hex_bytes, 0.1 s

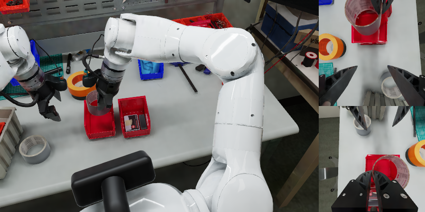R -200 692 628, -36 93 -5, -18 -1 98, 3. L -337 699 621, 15 98 16, 18 13 -98, 73. Camera 828, 0 74 68, 100 0 0

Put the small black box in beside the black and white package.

7F38037FC800800800FFF7F47FE7F37F57FA8060FB
